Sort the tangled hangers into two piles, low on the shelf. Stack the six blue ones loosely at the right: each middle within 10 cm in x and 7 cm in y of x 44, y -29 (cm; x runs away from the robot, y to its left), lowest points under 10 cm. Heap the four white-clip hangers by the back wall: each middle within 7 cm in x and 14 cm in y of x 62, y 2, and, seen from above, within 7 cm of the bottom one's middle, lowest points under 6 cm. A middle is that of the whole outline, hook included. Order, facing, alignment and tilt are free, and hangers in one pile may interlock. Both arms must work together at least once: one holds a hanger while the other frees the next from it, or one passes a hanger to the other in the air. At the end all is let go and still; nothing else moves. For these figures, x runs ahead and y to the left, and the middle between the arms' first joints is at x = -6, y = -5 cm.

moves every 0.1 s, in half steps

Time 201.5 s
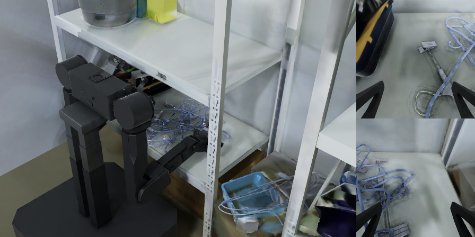C536 R545834664566537566571498430099e468829571 L461832747555563555571500429099e376829676

R507500507499500504460
R511506514496502510460
R530498535494504517460
R544502550490506524460
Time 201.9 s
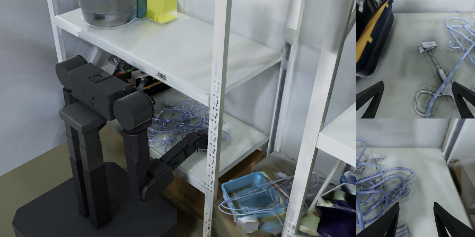C536 R549834666563548562570499429041e473829576 L461832747555563555571500429099e376829676

R552504558489506528475
R548508562487506532490
R527510544494504520500
R528510545494504520500
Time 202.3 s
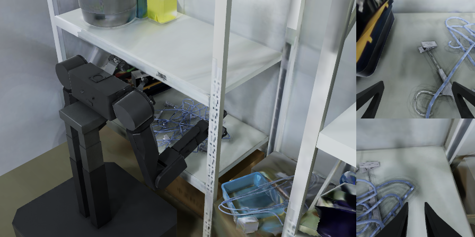C536 R558833675556562555567504426023e485827591 L461832747555563555571500429099e376829676

R530528544486506534500
R530512547494504523500
R535496552496504518500
R531522545486506531500
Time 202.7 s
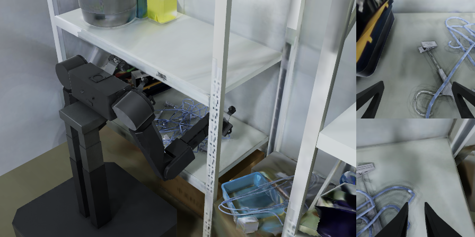C536 R565835682547575547563508423023e494823602 L461832747555563555571500429099e376829676

R524520541490506524500
R527508547494504520500
R524530541490504527500
R520548537490504524500
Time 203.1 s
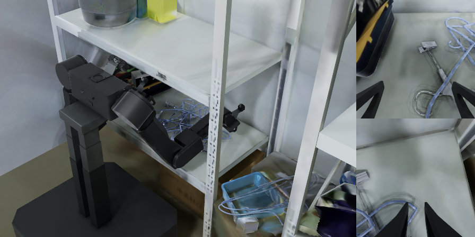C536 R572837689537584540559511420023e503817612 L461832747555563555571500429099e376829676

R507546533496504516500
R486564520499502513500
R474578511499500510500
R477560506499500507500
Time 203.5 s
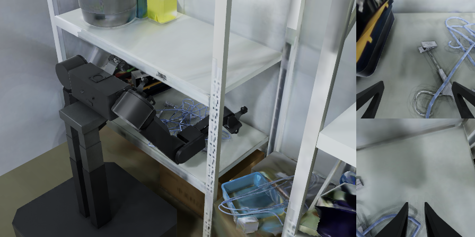C536 R574844692535585538557513419023e505815616 L461832747555563555571500429099e376829676

R476550501497500508500
R472534506499500507500
R465522510
R445518515
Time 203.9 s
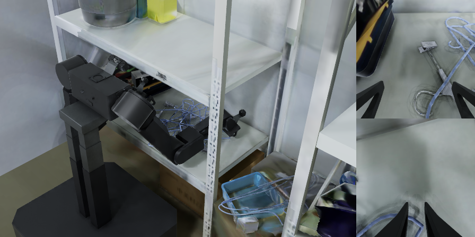C536 R571848692533587537557513419023e503816615 L461832747555563555571500429099e376829676

R432516517e465520496
R426508522e462520496
R424508525501494501500
R422510524
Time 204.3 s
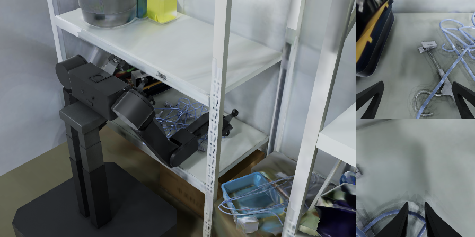C536 R561848694534586537556513418023e498819615 L461832747555563555571500429099e376829676

R421512525
R421512522
R419514521e465516496
R419514521e470514493
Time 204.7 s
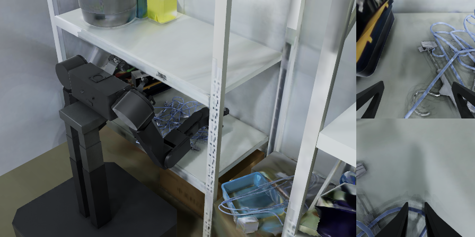C536 R550848697534586538556513418023e491822615 L461832747555563555571500429099e376829676

R422514518500494503500
R425514515
R419514518
R426500519500496506500e480506500
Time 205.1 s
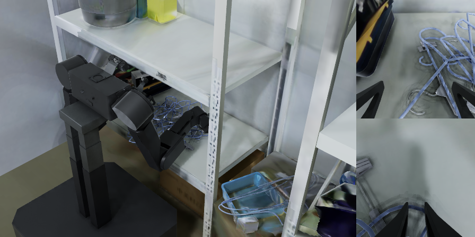C536 R540848699534586538556514418023e487823615 L461832747555563555571500429099e376829676

R439486515e497502497
R475452508
R506424497
R523422497504502493500
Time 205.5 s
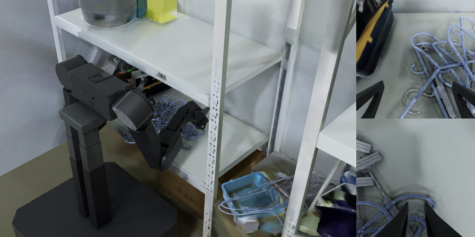C536 R533841700529588537557515420023e488823616 L461832747555563555571500429099e376829676

R527428504506502492500e547482502
R510460504e534488497
R507484501500498494500
R500496500
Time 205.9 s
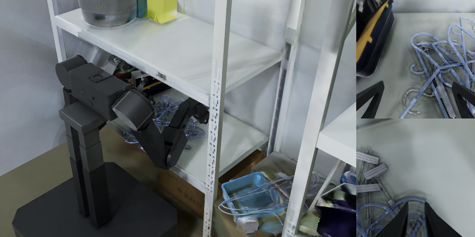C536 R536834700531587538557515419023e493821616 L461832747555563555571500429099e376829676

R499496501
R499496501
R499496501
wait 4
R492500497501494499500
R482500496501490499500
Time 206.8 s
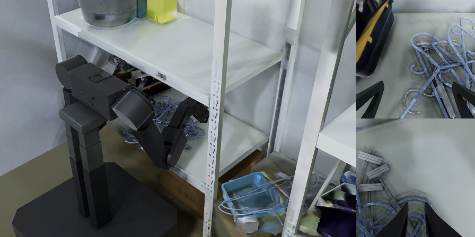C536 R535832701532586539559515421023e494821615 L461832747555563555571500429099e376829676

R460502486501478499500
R441508477500468497500e507512442
R432506469500466494500e509512432
R432500471501462493500
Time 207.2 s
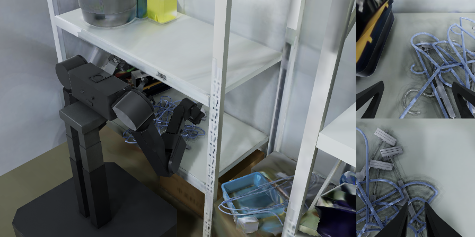C536 R524832697525585546576513436023e495823606 L461832747555563555571500429099e376829676

R428496476504462496500
R428498476503462494500
R428500473503462494500
R429498474503462494500
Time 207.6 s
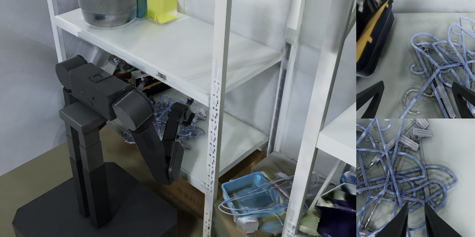C536 R509832693514583554591510460023e495824596 L461832747555563555571500429099e376829676

R428498473503462494500e526492449
R428498473504462496500e531486452
R431500470501460493500
R428502473501462496500
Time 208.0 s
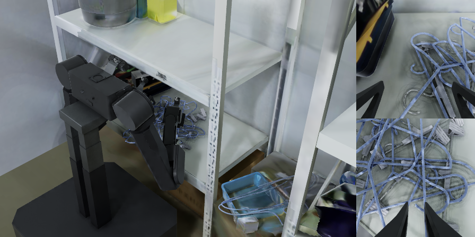C536 R496831689503581558599506487023e500822588 L461832747555563555571500429099e376829676

R428500476501464496500
R441500477501470496500
R453502481501476499500e527484485
R465512484500482500500e528484486
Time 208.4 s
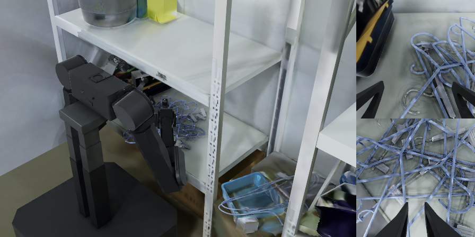C536 R484831685493580559600504507023e502820585 L461832747555563555571500429099e376829676

R477516486499484496500
R483510494501488499500
R483508497500490500500
R492510494497494500500
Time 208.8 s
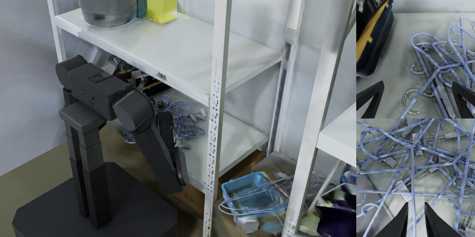C536 R480833684490580559599502515023e504819583 L461832747555563555571500429099e376829676

R496512496
R499516496500498500500e517490494
R499522496e517490494
R503524494
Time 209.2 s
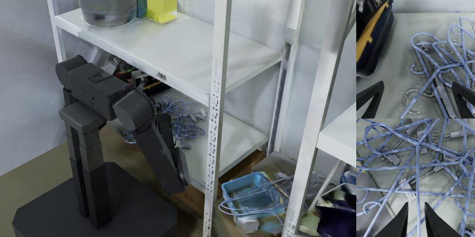C536 R478835683488580559598501517023e506818582 L461832747555563555571500429099e376829676

R504512501
R504510501
R507510501
R507510501
R507510501
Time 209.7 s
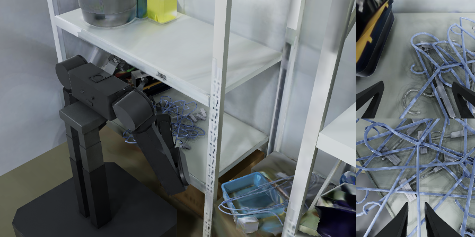C536 R478835683488580559598502517023e506818582 L461832747555563555571500429099e376829676

R506508500
R504504501
hold
hold
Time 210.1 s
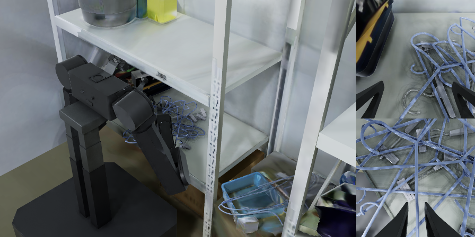C536 R479836683488580559599502517023e506818582 L461832747555563555571500429099e376829676

hold
hold
R500516503499498501500 L501498493499504501460
R501532504 L500496486497510503460
R503544503 L502490470496520504460
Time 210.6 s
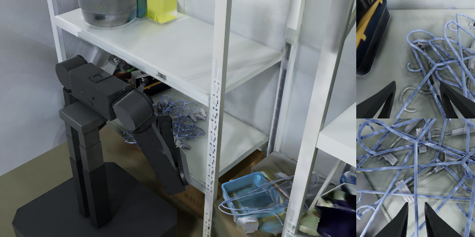C536 R479839685487579559598503518023e506818582 L462833745557565550567499426056e375829677

R500548500 L497478460499528507461
R497534494 L499470453500532508477
R497518492 L499474445497534508492
R493508493 L500476443496536510500
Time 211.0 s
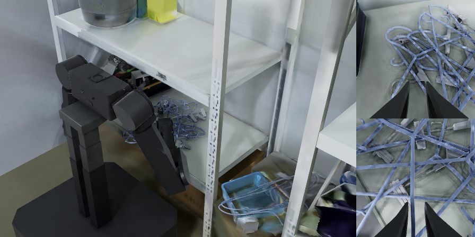C536 R480843686488580559598503517023e506818582 L462829735563571533548499412024e370827683

R493508493 L497478443496536510500
R493508493497498500477 L499474448497536508500
R493508493497498500477 L502474448497536508500
R494494494497500500490 L504470451499536507500e479470566
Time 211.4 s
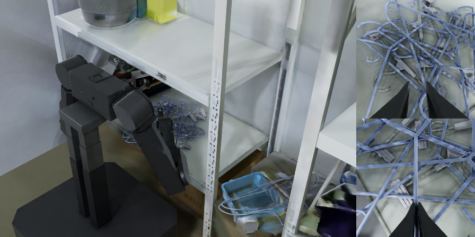C536 R480843685487580558598502518004e506818582 L462826723563577511524495403024e366823690

R496482496 L506468452499534507500e478462578
R490452490503496500500 L497474452500536511500
R487432487503494500500 L503474449499536507500
R493438493506494500496 L507480468500522503500e491466557
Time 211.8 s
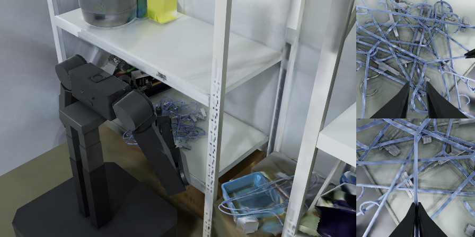C536 R477839681486583554598503520004e507817582 L462822713559580494502492400024e363817702

R497450486508490497496 L506482469500520503500e490458566
R506460475506486494496 L493484467501528507500
R506464472506486494496 L500482466499524504500
R507468484506490497496 L504494470497518503500e501468544
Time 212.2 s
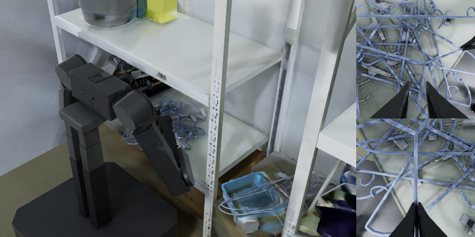C536 R477836676483583553596502527004e511814578 L462820707555582483487489401024e363811711

R506472497506492497496e533476499 L503502475500516503500e496460549
R510474501507494496496e534476503 L490510487504514507500
R507478499504492496496 L499506484500510503500
R499480499504494499496 L503508486497506500500e497472531
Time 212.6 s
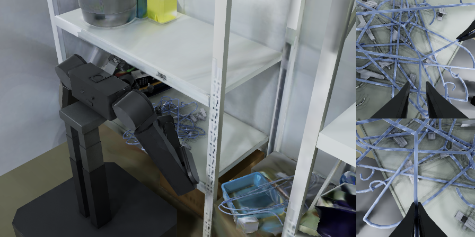C536 R479835674483583553595500530004e515811577 L462822703552583479480488403024e362806717

R496480504506496500496 L504510493e494464537
R497480506 L491518506506504506500
R497480506 L496514501
R497480506 L501510499e500486514
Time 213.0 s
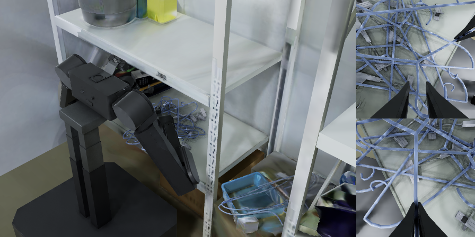C536 R479835675483583553595500531004e515811577 L462823702552583478478489403024e361802721

R497480506e514490509 L501508501e500486514
R499486504e513490507 L497506506
R500492500 L499504507
L499504504
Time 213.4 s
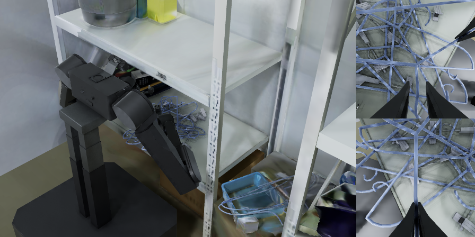C536 R479833675483582554595499532004e516810578 L462823702551583478477489403024e361801723

L499504504
hold
hold
hold
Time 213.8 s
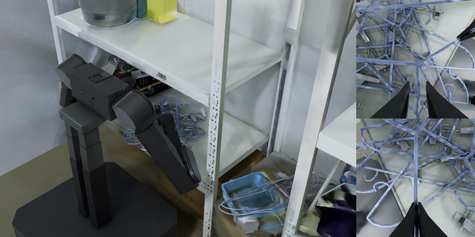C536 R479833675482582554595499532004e516810578 L462824703551583479478489403024e361801723

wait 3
L500514497
L499526496
L494534494
L493526493e493492504
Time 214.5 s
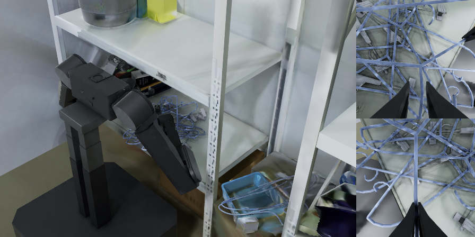C536 R479833675482582554595499532004e517810578 L463826703552583479478489403024e361801723

L492526489e494492506
L492522494
L497518497
L497520494
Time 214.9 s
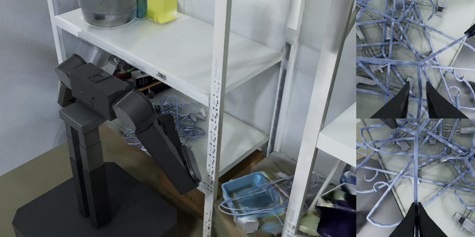C536 R479833675482582554595499532004e517810578 L462830703552583479478489403024e360800723

L499520493
L496522490
L494518489
L493512490
